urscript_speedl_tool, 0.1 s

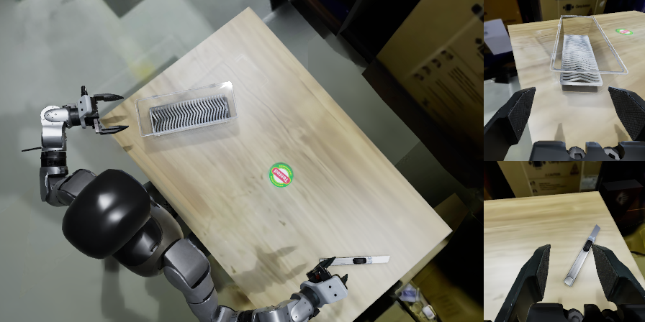R 239 881 -127, 74 46 50, 55 2 -84, 45. L -335 943 288, 92 34 21, 23 -3 -97, 82. Camera 1027, 0 99 16, 100 0 0

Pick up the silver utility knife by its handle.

speedl(in_tool([-0.105, 0.021, 0.042, -0.55, -0.13, 0.36]), a=5) # right
rq_move(116) # right
speedl(in_tool([-0.039, -0.011, 0.036, -0.23, -0.02, 0.06]), a=5) # left
rq_move(0) # left
